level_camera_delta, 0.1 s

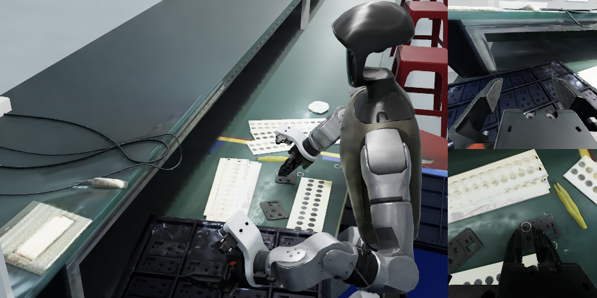R 149 735 1204, -54 79 29, 48 1 87, 16. L -33 613 724, -83 31 46, 48 -1 88, 82. Camera 764, 0 49 87, 100 0 0

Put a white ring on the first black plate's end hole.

R502507498500500500498 L500500500
